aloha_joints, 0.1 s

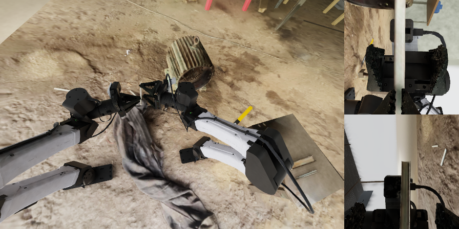R joints 27 62 24 34 -31 90, 272 -34 238, 54 84 -7, -6 -4 -100, 69. L joints -26 73 27 43 51 -90, 238 -4 233, 20 -98 -3, 5 -2 100, 8. Camera -43 -46 651, 41 -18 -90, -20 -97 10
[-0.461, 1.270, 0.468, 0.751, 0.896, -1.569, 0.09, 0.463, 1.082, 0.422, 0.595, -0.542, 1.566, 0.73]

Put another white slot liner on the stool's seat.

[-0.459, 1.249, 0.475, 0.760, 0.895, -1.568, 0.00, 0.504, 1.194, 0.454, 0.735, -0.475, 1.586, 0.74]
